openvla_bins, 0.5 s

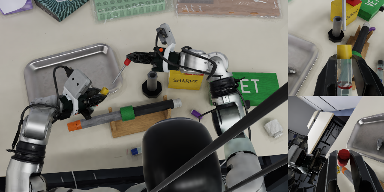R -33 -103 824, -95 -13 28, 29 -10 95, 14. L -115 -5 843, 71 -23 67, 63 63 -45, 18. Camera 908, 0 -48 -87

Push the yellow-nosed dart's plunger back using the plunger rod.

149 116 132 174 172 104 0 128 128 128 128 128 128 0
